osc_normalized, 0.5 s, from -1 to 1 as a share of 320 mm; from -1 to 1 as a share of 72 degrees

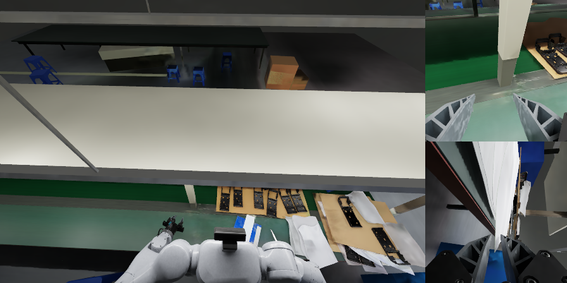R 29 -615 29, 58 -79 -20, 12 -16 98, 11. L 256 296 163, 79 -21 -58, -25 -97 1, 47. Camera -58 56 1340, 65 2 -76, 4 -100 0

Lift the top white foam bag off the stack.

[0.014, -0.005, 0.188, -0.033, -0.033, 0.002, 1.00, 0.002, 0.000, 0.000, -0.001, 0.000, 0.001, -0.11]
